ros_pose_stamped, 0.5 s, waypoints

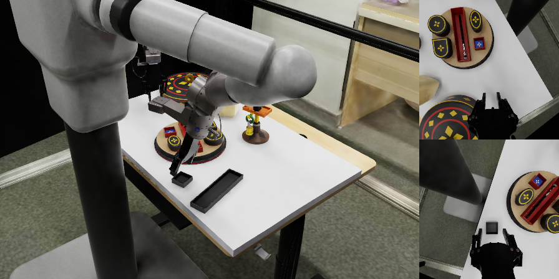R 175 -123 58, -11 32 -94, 95 31 0, 60. L 317 236 72, -17 -30 -94, -87 48 1, 31. Camera -359 -932 783, 51 66 -55, 79 -61 0
right_pose: {position: {x: 0.1746, y: -0.1234, z: 0.0581}, orientation: {x: -0.578, y: -0.798, z: -0.100, w: 0.140}}
right_gripper: {position: 0.0601}
left_pose: {position: {x: 0.3175, y: 0.2364, z: 0.0723}, orientation: {x: 0.501, y: -0.848, z: 0.085, w: 0.151}}
left_gripper: {position: 0.0312}

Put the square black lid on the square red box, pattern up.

right_pose: {position: {x: 0.1762, y: -0.1244, z: 0.0173}, orientation: {x: -0.577, y: -0.799, z: -0.099, w: 0.140}}
right_gripper: {position: 0.0605}
left_pose: {position: {x: 0.3174, y: 0.2365, z: 0.0723}, orientation: {x: 0.501, y: -0.848, z: 0.085, w: 0.151}}
left_gripper: {position: 0.0302}
